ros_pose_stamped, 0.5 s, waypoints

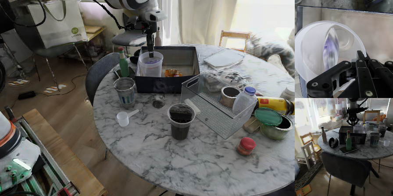R 679 -41 158, -6 -7 -100, 75 66 -9, 4. Camera 115 -583 577, 51 54 -67, 68 -73 -7
pose: {position: {x: 0.6793, y: -0.0414, z: 0.1583}, orientation: {x: -0.413, y: -0.910, z: 0.044, w: 0.014}}
gripper: {position: 0.0044}

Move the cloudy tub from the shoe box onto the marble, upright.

pose: {position: {x: 0.6824, y: -0.0432, z: 0.1658}, orientation: {x: -0.418, y: -0.907, z: 0.049, w: 0.021}}
gripper: {position: 0.0003}
